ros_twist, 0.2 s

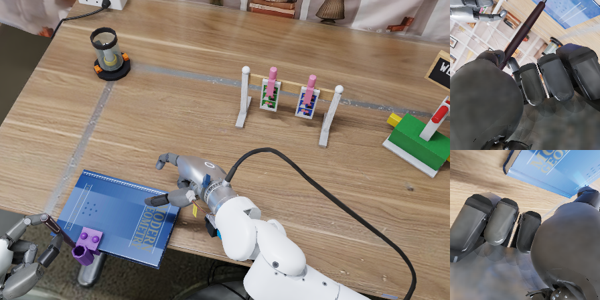R 396 271 90, -14 66 -74, -99 -2 16, 73, tips -54 -122 236, -53 -209 236, -11 -138 135, 9 -142 131, 21 -151 119. L 243 402 162, 70 -68 -24, 69 72 -3, 10, tips -47 161 224, -47 179 225, -18 148 133, 0 151 127, 13 162 117. Camera 28 57 903, 51 11 -86, 20 -98 0

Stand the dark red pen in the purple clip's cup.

right_twist: {linear: {x: 0.000, y: 0.000, z: 0.000}, angular: {x: 0.00, y: 0.00, z: 0.00}}
right_gripper: {position: 0.075}
right_thumb: {thumb_x: 0.000, thumb_y: 0.000, thumb_z: 0.000}
right_index: {index_x: 0.000, index_y: 0.000, index_z: 0.000}
right_middle: {middle_x: 0.000, middle_y: 0.000, middle_z: 0.000}
right_ring: {ring_x: 0.000, ring_y: 0.000, ring_z: 0.000}
right_little: {little_x: 0.000, little_y: 0.000, little_z: 0.000}
left_twist: {linear: {x: 0.004, y: -0.001, z: -0.028}, angular: {x: -0.05, y: 0.08, z: -0.01}}
left_gripper: {position: 0.000}
left_thumb: {thumb_x: 0.000, thumb_y: 0.000, thumb_z: 0.000}
left_index: {index_x: 0.000, index_y: 0.000, index_z: 0.000}
left_middle: {middle_x: 0.000, middle_y: 0.000, middle_z: 0.000}
left_ring: {ring_x: 0.000, ring_y: 0.000, ring_z: 0.000}
left_little: {little_x: 0.000, little_y: 0.000, little_z: 0.000}
